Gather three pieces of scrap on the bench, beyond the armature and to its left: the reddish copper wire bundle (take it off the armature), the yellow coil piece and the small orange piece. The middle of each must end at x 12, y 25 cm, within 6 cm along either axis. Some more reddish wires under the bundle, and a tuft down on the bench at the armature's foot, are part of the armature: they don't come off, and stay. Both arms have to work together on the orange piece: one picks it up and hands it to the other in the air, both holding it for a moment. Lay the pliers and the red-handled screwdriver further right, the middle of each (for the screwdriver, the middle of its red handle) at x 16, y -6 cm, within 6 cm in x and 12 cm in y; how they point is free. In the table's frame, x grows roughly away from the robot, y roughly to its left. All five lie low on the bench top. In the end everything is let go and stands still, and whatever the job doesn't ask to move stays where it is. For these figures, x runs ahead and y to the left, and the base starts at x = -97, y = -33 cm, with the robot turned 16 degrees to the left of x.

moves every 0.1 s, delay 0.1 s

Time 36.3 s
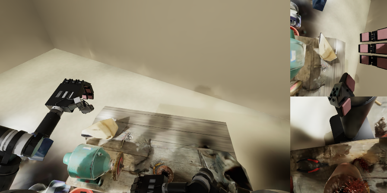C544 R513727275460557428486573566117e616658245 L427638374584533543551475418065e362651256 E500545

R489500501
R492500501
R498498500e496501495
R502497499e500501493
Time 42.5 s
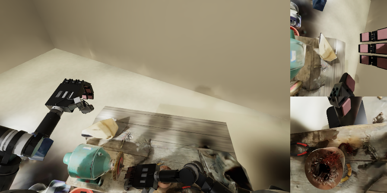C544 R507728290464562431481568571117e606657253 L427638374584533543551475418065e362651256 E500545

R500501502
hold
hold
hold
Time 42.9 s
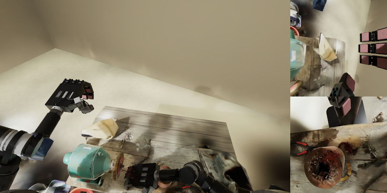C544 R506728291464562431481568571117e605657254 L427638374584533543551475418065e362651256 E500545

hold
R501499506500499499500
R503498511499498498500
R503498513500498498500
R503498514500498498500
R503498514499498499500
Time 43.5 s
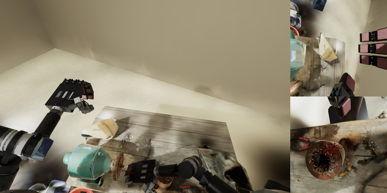C544 R508727296468563429481569570117e604655259 L427638374584533543551475418065e362651256 E500545

R502499510500498499500
R501500510
R501500513
R501499513
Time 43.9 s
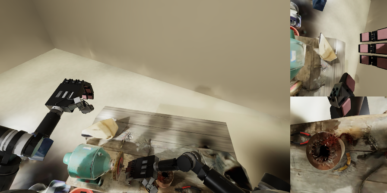C544 R509727301470563428480569569117e603654264 L427638374584533543551475418065e362651256 E500545

R501499513
R501500510500499499500
R501500510
R501499513
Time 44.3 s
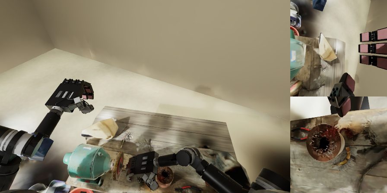C544 R509727306471563428480569569117e601652267 L427638374584533543551475418065e362651256 E500545

R501499514
R501500514
R501500510
R501500509
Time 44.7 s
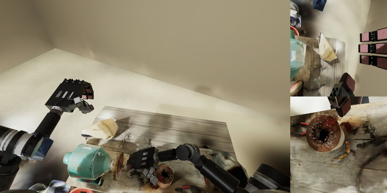C544 R510727312471563428480569569117e600651271 L427638374584533543551475418065e362651256 E500545

R501500512
R502501514
R501501509
R501500509
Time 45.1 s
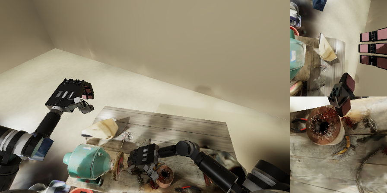C544 R510727316471563428481570569117e598649274 L427638374584533543551475418065e362651256 E500545

R501501512
R501501513500500501500
R501500509
R501500509
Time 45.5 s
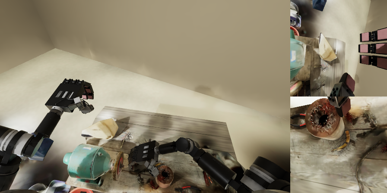C544 R511727321471563428480569569117e597648276 L427638374584533543551475418065e362651256 E500545

R501501512500501501500
R501501513
R501500509
R501500509
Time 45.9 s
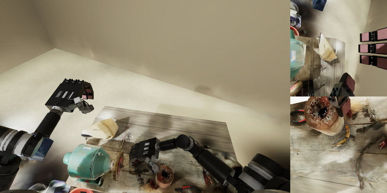C544 R512727326470563428480569569117e595646279 L427638374584533543551475418065e362651256 E500545

R502501512500500501500
R501500513
R500500509
R500501509500502501500
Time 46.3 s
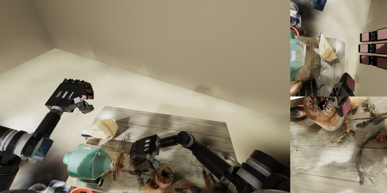C544 R512728331470563429479569569117e593644281 L427638374584533543551475418065e362651256 E500545

R500502512500503502500
R499501510500503502500
R499501510500503502500
R500502513500503502500
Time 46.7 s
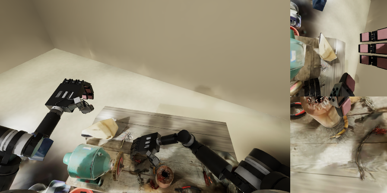C544 R512729336465562430480568571117e591643283 L427638374584533543551475418065e362651256 E500545

R499501510
R499501510500502501500
R499502513501503502500
R499501510500503502500
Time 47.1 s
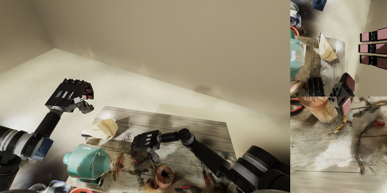C544 R512729341461562432481567572117e588640285 L427638374584533543551475418065e362651256 E500545

R497501509500503501500
R495502512501503501500
R495501509
R494500507499501502500
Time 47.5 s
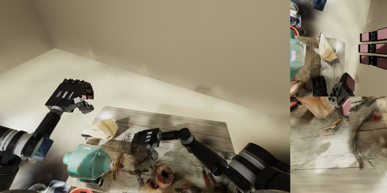C544 R511730345457562434483566573117e583637287 L427638374584533543551475418065e362651256 E500545

R493501508500502502500
R492500508
R493500507500502501500
R493499504
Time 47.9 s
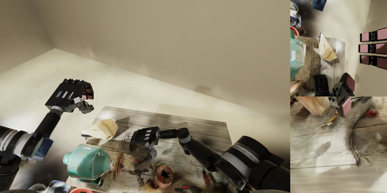C544 R508731349455562436484565574117e576631290 L427638374584533543551475418065e362651256 E500545

R497499501e499498504
R499498500
R500494500
R500488499
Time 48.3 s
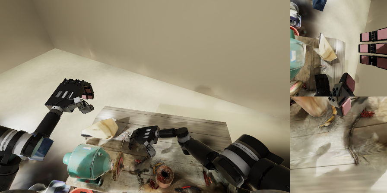C544 R507728349453560435484566573117e577631290 L426638374584533543551475418065e362651256 E500545

R502489498
R502489499
R501488499
R500492499
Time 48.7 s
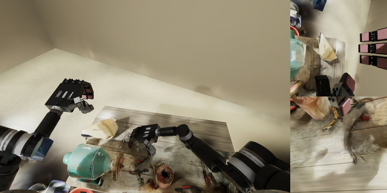C544 R507722348454561435484566573117e584637287 L427638374584533543551475418065e362651256 E500545

R501498500
hold
hold
hold
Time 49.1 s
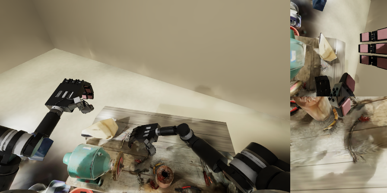C544 R507722348454561436484566574117e587638287 L427638374584533543551475418065e362651256 E500545

R500500497499499500500e501501500
R500498489499498499500e505505496
R502497479499496498500e511511490
R506498470498495497500e516514487
R511498466498495494500e519516484
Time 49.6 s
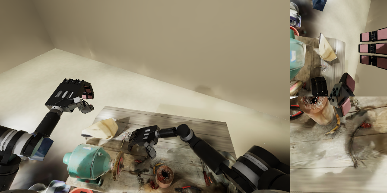C544 R508720339459560431482568571117e590642283 L427638374584533543551475418065e362651256 E500545

R515499464499496493500e520516482
R516500466500498493500e520516481
R517501470500498493500e517513483
R514500477501499495500e514510486
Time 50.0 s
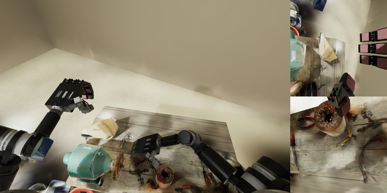C544 R515720324469563429487571569117e598647277 L427638374584533543551475418065e362651256 E500545

R509500487501500497500e509506491
R504501495e503502497
hold
hold
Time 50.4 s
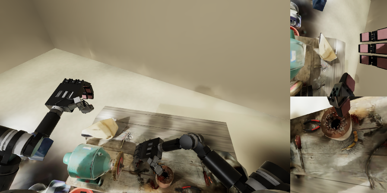C544 R517720321471564429489571569117e601649274 L427638374584533543551475418065e362651256 E500545

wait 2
R500504500
R500509500
R500510500
R500510499
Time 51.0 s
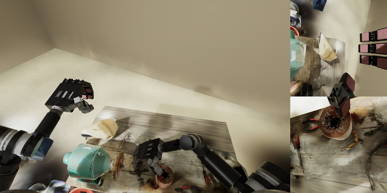C544 R517722321471564429489571570117e600649274 L427638374584533543551475418065e362651256 E500545

R500506501
R500502504
R500502509
R501502512500499502500
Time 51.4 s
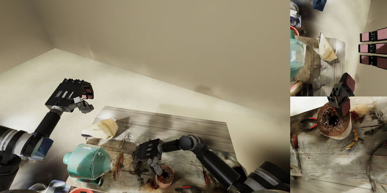C544 R517724323471564429489571569117e599649274 L427638374584533543551475418065e362651256 E500545

R501501510
R501501510
R501502511501500501500
R500502510
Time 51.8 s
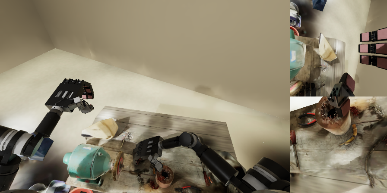C544 R518725327470564429486570570117e598647277 L427638374584533543551475418065e362651256 E500545

R500501509500500501500
R500500506
R500501505
R500502507500500501500
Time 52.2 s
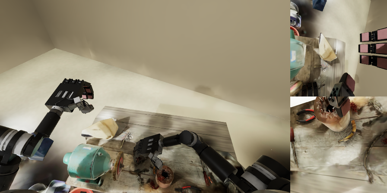C544 R518725330469564429486570570117e597646279 L427638374584533543551475418065e362651256 E500545

R500502507
R500501506500500501500
R500501505
R500502505500500501500
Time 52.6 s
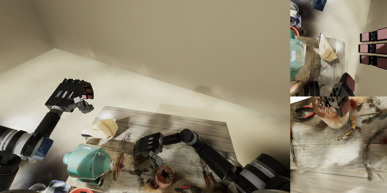C544 R518726333468563429484570570117e595645280 L427638374584533543551475418065e362651256 E500545

R500501504
R500501503
R500501504
R500501503500500501500
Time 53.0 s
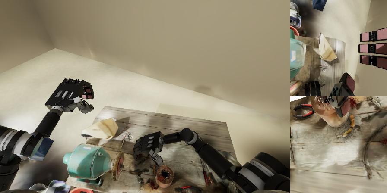C544 R518726335468563429484570570117e595644281 L427638374584533543551475418065e362651256 E500545

R500501503
R500501503
R500501503
R500501502501500501500
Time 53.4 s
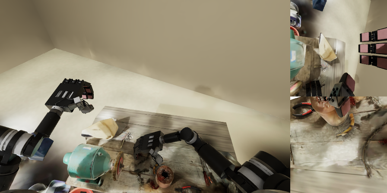C544 R518727336467563429483570570117e594644282 L427638374584533543551475418065e362651256 E500545

R500501502
R500501502
R500500503
R500500502
